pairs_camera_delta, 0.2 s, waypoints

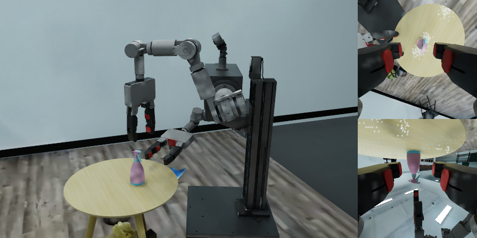R -126 220 2017, -50 45 -74, 86 17 -48, 106. L -191 80 1855, -1 94 35, -65 26 -71, 106. Base. Camera 983, 0 -94 -34

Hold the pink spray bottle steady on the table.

R: position x=-5 y=+4 z=-3 rotation rx=+0.1 ry=+0.0 rz=+0.0 | L: position x=+0 y=+0 z=+0 rotation rx=-0.3 ry=+0.3 rz=+0.2 | base forward=+0 left=+0 turn_left=+0.0
